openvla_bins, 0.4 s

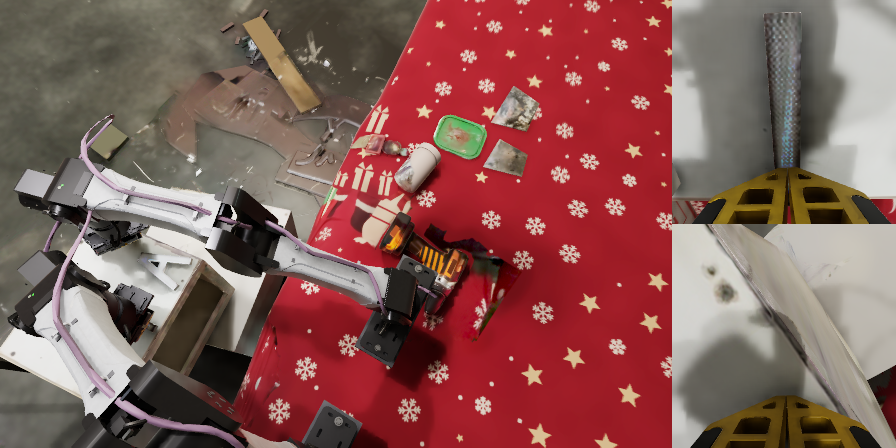R -405 28 801, -17 33 93, 83 -46 31, 0. L -347 177 735, -1 35 94, 40 -86 33, 0. Camera 1180, 0 -36 -93

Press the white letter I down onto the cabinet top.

129 128 128 128 128 128 0 129 116 85 125 128 128 0
